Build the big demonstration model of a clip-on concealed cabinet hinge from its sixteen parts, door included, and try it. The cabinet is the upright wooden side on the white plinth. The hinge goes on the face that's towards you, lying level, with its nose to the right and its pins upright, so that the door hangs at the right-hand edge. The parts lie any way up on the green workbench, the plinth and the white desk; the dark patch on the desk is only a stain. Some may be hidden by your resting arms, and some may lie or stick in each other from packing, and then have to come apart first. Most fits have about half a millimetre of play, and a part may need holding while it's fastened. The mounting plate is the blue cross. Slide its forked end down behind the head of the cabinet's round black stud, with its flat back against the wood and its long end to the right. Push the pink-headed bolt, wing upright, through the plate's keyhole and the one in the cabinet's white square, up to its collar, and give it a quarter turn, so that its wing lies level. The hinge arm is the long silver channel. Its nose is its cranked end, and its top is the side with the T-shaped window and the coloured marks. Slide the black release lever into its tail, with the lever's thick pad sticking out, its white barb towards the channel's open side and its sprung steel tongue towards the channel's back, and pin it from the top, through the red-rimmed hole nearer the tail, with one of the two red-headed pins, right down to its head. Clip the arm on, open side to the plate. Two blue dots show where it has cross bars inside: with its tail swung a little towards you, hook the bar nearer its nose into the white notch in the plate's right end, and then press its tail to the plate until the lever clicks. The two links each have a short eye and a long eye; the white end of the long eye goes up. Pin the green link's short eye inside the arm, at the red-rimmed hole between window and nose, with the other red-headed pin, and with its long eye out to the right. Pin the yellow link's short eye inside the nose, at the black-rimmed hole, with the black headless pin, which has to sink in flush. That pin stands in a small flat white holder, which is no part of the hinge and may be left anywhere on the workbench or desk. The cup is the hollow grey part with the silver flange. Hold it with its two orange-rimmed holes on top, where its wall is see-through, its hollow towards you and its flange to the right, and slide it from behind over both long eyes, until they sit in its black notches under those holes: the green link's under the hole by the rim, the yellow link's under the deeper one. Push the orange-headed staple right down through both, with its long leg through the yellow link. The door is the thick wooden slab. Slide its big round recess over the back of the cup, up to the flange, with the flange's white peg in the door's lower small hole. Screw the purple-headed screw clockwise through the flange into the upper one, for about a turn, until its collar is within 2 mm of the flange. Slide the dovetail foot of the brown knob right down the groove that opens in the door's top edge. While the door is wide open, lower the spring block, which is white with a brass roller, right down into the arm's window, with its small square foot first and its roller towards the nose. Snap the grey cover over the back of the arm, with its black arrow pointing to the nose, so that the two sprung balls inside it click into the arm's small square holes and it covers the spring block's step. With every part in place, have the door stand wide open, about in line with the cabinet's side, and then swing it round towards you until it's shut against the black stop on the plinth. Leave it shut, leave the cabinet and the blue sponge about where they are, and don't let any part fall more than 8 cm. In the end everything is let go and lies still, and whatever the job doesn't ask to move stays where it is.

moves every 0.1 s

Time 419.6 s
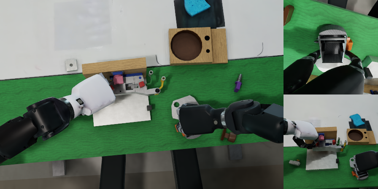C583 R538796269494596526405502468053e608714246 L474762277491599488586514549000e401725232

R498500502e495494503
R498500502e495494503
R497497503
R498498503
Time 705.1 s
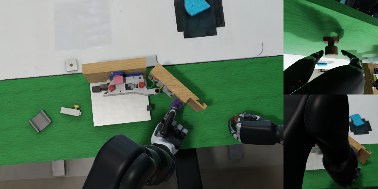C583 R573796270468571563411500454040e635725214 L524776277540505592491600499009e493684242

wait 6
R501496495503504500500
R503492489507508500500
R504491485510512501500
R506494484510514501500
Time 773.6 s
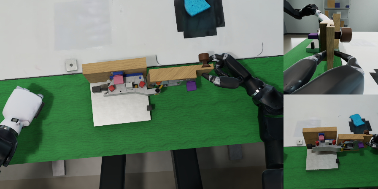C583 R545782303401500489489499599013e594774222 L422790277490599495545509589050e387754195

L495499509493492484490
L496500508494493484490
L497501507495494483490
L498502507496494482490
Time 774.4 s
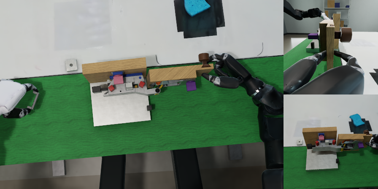C583 R545782303401500489489499599013e594774222 L420791282539591485532501595050e389756197

L497510501499497491490
L501509500499498491490
L501509500499499491490
L500507500499499494490
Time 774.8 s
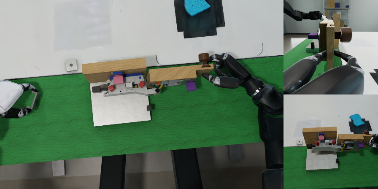C583 R545782303401500489489499599013e594774222 L420794283549586485530499595050e390758197

L501504500
L502500500e497496499
L502500499e497495499
L501502498
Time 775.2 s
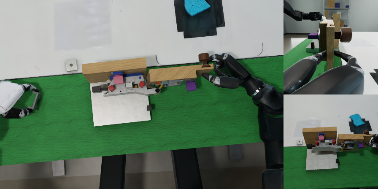C583 R545782303401500489489499599013e594774222 L420795283551585486529499596050e390758197

hold
hold
hold
hold
hold
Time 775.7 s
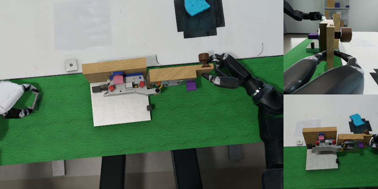C583 R545782303401500489489499599013e594774222 L420795283551585485529499596050e390758197

hold
L500502500
L500505500
L500508500
L500509499
L501510499
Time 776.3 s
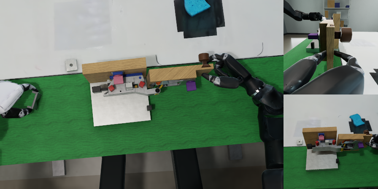C583 R545782303401500489489499599013e594774222 L420796283551585486529498596050e390758197

L501510499
L500507499e498497500
L500505498e497496499
L499505497
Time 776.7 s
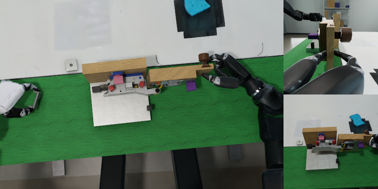C583 R545782303401500489489499599013e594774222 L420797284551585487529497596050e390758197

L500504497
L500500500500500500490
hold
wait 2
L500501499500500500525
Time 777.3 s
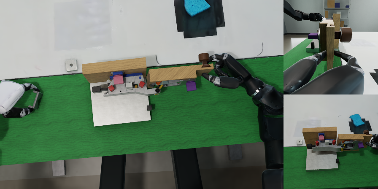C583 R545782303401500489489499599013e594774222 L420797284551585487529497596050e390758198

L500501499500500500525
L500501500500500500519
L500501499500500500505
hold
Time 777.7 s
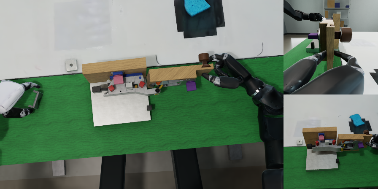C583 R545782303401500489489499599013e594774222 L420798284551585487529497596064e390758198

hold
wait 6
L498489502500500500506
L496479503500500500506
L494469506504501506500
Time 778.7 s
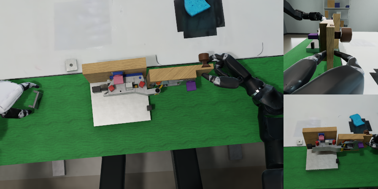C583 R545782303401500489489499599013e594774222 L419794284551585487529498596067e389756197

L494461511509502511500
L497465510511504515500
L499471509512505517500
L503481506510505518500
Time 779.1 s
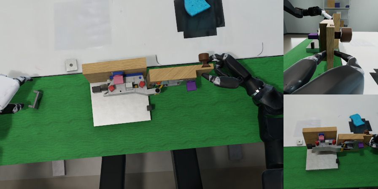C583 R545782303401500489489499599013e594774222 L418783287532595497534491594067e386750197

L506487504509505518500e494485502
L509494501507506518500e495487502
L508497500506506520500
L508500501506505520500
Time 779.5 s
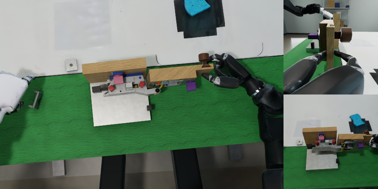C583 R545782303401500489489499599013e594774222 L420781288506600506542492590067e385747198

L509502500506504519500
L510504499506504519500
L511505499505503519500
L512505499505502518500
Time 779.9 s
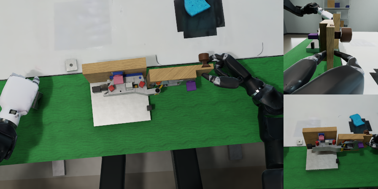C583 R545782303401500489489499599013e594774222 L421783288478596515546497589067e386748200

L512505499506502518500
L512504498506501518500
L513505497506500518500
L514503498507499517500
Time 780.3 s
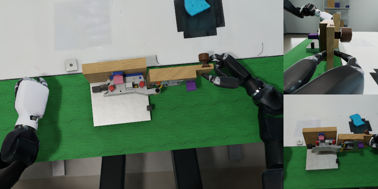C583 R545782303401500489489499599013e594774222 L423784288452585523545501589067e389752203

L515502497507499517500e519526508
L514502496507497516500e522530506
L515504494507496515500
L515506492507495515500
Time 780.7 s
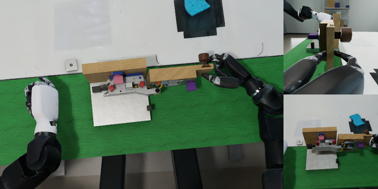C583 R545782303401500489489499599013e594774222 L425783287431566529539500592067e397762205

L515507490507495516500
L515510490507495516500e531537495
L514513490506495516500e534540489
L510523488504494515500
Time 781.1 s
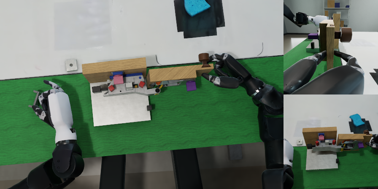C583 R545782303401500489489499599013e594774222 L429783284415543531532496595067e407773204

L505525490503495515500
L504521493501497510500e521523484
L500517495500498507500e518521482
L498514496500498505500
